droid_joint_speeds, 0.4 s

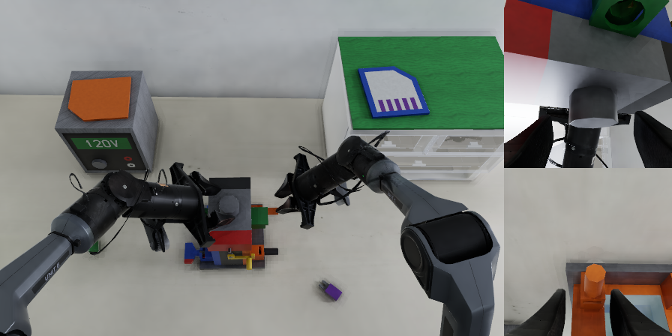R joints 15 124 -84 44 55 77, 389 -60 64, -3 57 -82, -100 -4 1, 31. L joints -20 91 -57 -54 41 -97, 324 67 183, 29 -64 -71, 91 42 -1, 59. Camera 4 4 865, 51 0 -86, 1 -100 0

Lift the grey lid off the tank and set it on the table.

[0.00, 0.00, 0.00, 0.00, 0.00, 0.00, 0.69, -0.05, 0.07, -0.01, -0.06, -0.07, 0.05, 0.41]
